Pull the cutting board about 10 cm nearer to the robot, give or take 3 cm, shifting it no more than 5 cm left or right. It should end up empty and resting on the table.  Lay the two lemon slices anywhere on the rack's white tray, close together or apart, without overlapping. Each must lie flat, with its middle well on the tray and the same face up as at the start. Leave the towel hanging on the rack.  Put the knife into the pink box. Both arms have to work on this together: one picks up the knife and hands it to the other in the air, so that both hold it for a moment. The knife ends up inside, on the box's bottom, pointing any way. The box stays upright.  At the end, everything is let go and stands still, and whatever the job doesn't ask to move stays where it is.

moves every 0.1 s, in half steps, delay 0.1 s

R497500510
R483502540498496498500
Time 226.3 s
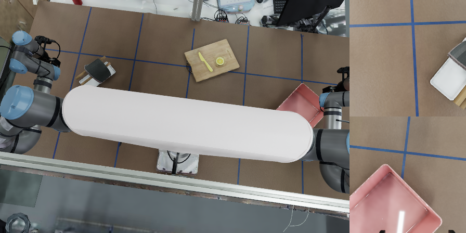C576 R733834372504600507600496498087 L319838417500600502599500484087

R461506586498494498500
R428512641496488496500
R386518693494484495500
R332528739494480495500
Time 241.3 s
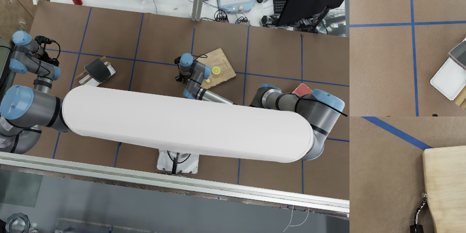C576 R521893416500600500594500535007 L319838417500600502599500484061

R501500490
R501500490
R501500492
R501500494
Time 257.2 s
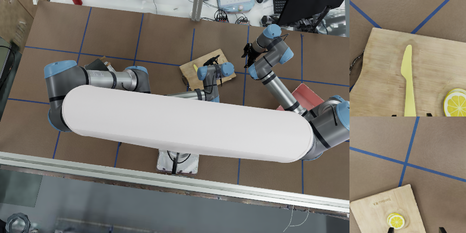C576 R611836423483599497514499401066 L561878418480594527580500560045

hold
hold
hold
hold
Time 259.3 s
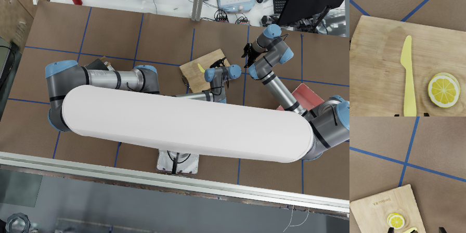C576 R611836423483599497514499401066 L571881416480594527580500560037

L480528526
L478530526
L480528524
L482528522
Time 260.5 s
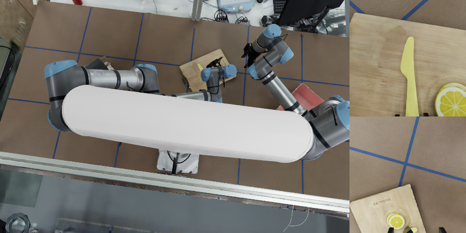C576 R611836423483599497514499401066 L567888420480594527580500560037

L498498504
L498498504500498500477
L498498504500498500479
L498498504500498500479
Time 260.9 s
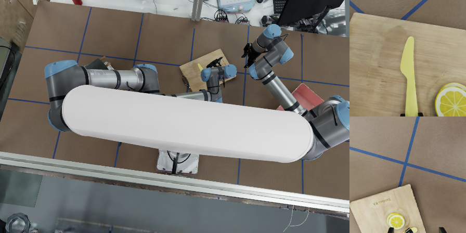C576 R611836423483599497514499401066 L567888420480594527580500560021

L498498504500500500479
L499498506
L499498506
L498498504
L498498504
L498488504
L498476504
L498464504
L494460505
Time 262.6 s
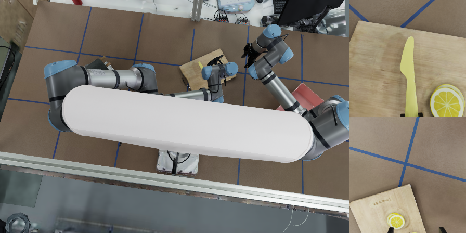C576 R611836423483599497514499401066 L567882421480594527580500560021

L496502502
L496502502
L496500502
L496500502
L496500502
L496502502
L496502504
L496502504
L496502504
L496502504
L496502502
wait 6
L502500500500502500490
L506498497498512500490
L512496497498526500490
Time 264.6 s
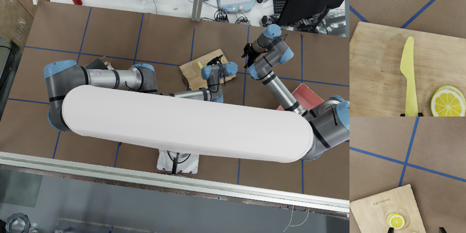C576 R611836423483599497514499401066 L567882421480594527580500560021

L517494492496542500490
L523490490494558501490
L529488485494570501490
L532484479494580501490
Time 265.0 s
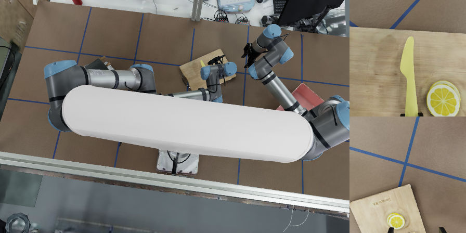C576 R611836423483599497514499401066 L569881421485595528590501544021

L532480477496586500490
L530478477498588500490
L528476476500586502490
L524478478500578502490
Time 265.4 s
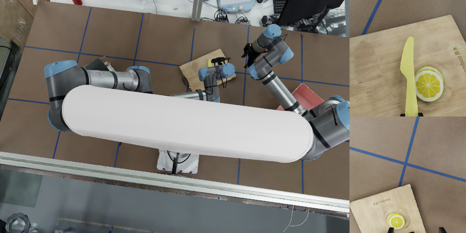C576 R611836423483599497514499401066 L572878419495595530599502510021

L520480480502566502490
L515484483502550502490
L511490487502532500490
L507494489502518500490
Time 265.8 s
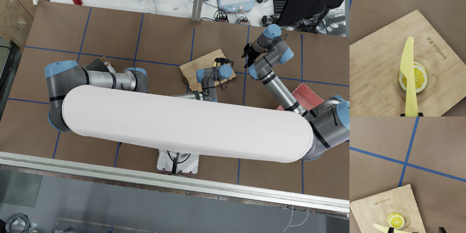C576 R611836423483599497514499401066 L574876417502595531599503485021

L505498492500510500490
L503500494
L503502494
L504502496
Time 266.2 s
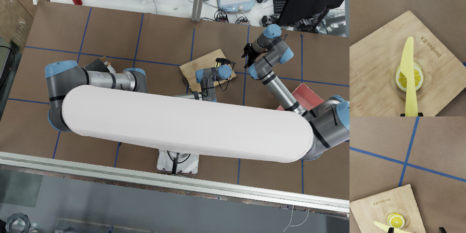C576 R611836423483599497514499401066 L575875416503595532598503481021

L504502496
L504502496
L502502496
L502502496
L502502496
L502500496
L502500496
L502500496
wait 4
L502500500500502500490
L504498502498508500490
L510494503496518500490
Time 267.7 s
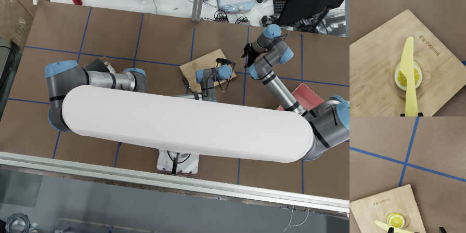C576 R611836423483599497514499401066 L575876416504595531598503480021

L514488505494530501490
L521482510494542501490
L525474514492554501490
L531468513492564501490
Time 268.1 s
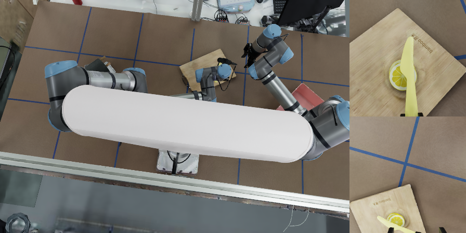C576 R611836423483599497514499401066 L577875415507596528594503467021

L535460515492574499490
L537456515494580499490
L538450517496586496490
L537446515497590494490
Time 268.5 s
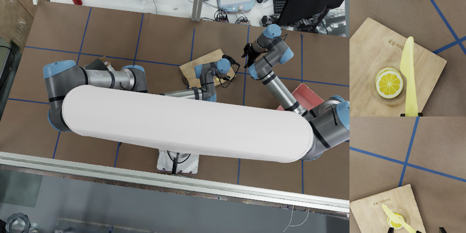C576 R611836423483599497514499401066 L581870416515597521580501440021

L537444515499592492490
L537442515501590492490
L533442513503588490490
L531444511505582490490
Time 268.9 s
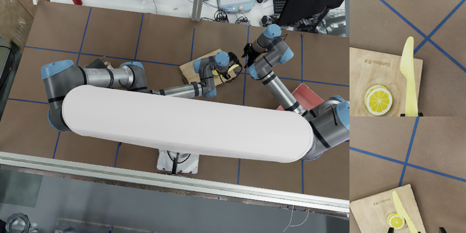C576 R611836423483599497514499401066 L585864417524596513551498414021

L527448512507574489490
L523452510507564489490
L519460510507552491490
L513468509505538494490
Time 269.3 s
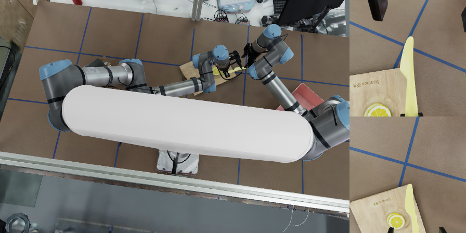C576 R611836423483599497514499401066 L588859418531595506524499403021

L509478507504524496490
L505486508502514498490
L503490506502508498490
L503494506
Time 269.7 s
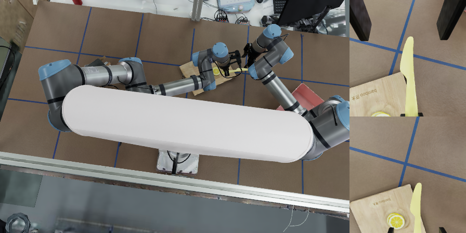C576 R611836423483599497514499401066 L589857418533594504514500401021

L501494506
L501496506
L501496506
L501496506
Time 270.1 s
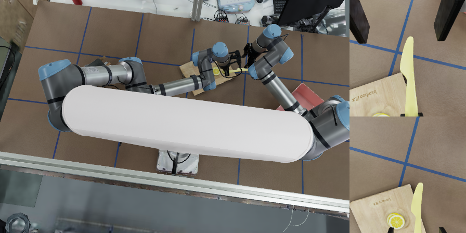C576 R611836423483599497514499401066 L590856418534594504512500401021

L499496508
L499496506
L499496506
L499498506
L500498504
L498498504
L498498504
L498498504
L498498504
L498500504
L498500504
L498500504
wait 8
R498528500
R492586501
R488646499
R488662495
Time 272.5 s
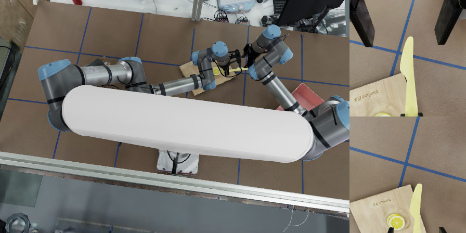C576 R610842423483599497514500401066 L589856419534594504513500401021

R489632493
R493588493
R495550494
R498526496
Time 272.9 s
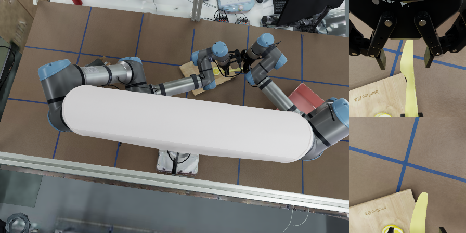C576 R609856423483599497514500401066 L589856419534594504513500401021

R498514498
R500508498
R500504498
R500504498
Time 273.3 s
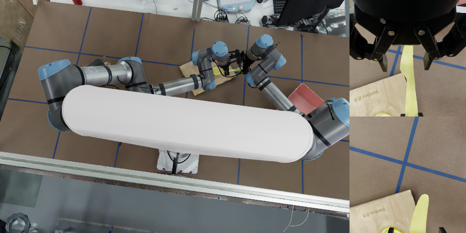C576 R609858423483599497514500401066 L589856419534594504513500401021

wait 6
R500500500500500500460
R500500500500500500460
R500500500500500500460
hold
